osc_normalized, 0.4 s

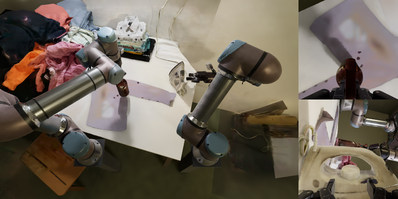R 478 -278 108, -1 100 8, -20 -8 98, 59. L 389 163 240, 0 -1 -100, 68 74 0, 18. Camera -192 -32 1053, 47 2 -88, 0 -100 -2

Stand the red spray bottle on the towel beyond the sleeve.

[0.000, 0.000, 0.000, 0.000, 0.000, 0.000, -0.36, 0.333, -0.073, 0.032, 0.005, 0.004, 0.408, 1.00]
